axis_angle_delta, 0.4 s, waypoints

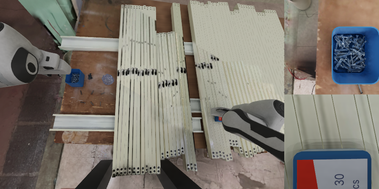R 477 -499 102, 1 1 -100, -23 -97 -1, 53. L 698 417 168, 0 0 -100, 0 -100 0, 40. Camera 427 31 741, 27 -10 -96, -3 -100 9

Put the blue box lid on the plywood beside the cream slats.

right position: 0.3 3.0 4.1; rotation: -0.01 0.04 1.00 6.2; gripper: 4.9
left rotation: -0.58 0.10 0.81 0.1; gripper: 4.2
